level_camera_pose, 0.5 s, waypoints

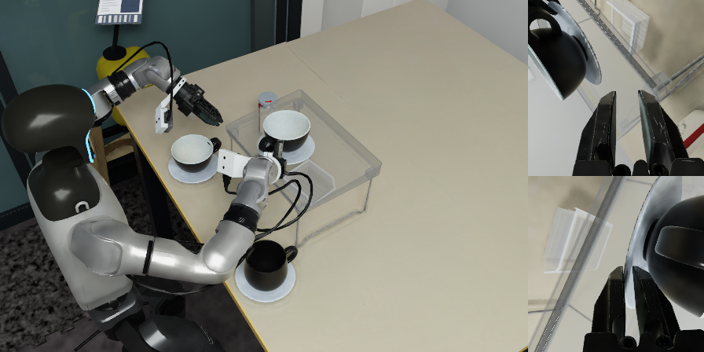R 35 856 839, 23 59 78, 11 -81 58, 7. L -104 838 953, 76 58 -30, -47 80 36, 16. Camera 1020, 0 73 68, 100 -1 0
R509714460523559578511419558007 L474710488576558470453580536016

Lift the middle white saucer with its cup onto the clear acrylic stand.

R514715461533561572526421556000 L456720490576558472452580536016
